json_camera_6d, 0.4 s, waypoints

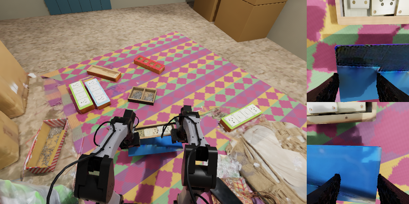R 135 220 844, -14 61 78, 99 1 16, 52. L -113 241 820, 10 61 78, 99 -16 1, 53. Camera 881, 0 -65 -76
{"right": {"position": [0.135, 0.220, 0.844], "rotation": [-0.088, -0.790, 0.607, 0.987, 0.014, 0.161], "gripper": 0.052}, "left": {"position": [-0.113, 0.241, 0.820], "rotation": [-0.132, -0.773, 0.620, 0.987, -0.163, 0.007], "gripper": 0.053}}

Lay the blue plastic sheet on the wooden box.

{"right": {"position": [0.129, 0.214, 0.818], "rotation": [-0.095, -0.787, 0.610, 0.981, 0.032, 0.194], "gripper": 0.052}, "left": {"position": [-0.098, 0.230, 0.801], "rotation": [-0.116, -0.788, 0.605, 0.982, -0.184, -0.051], "gripper": 0.052}}
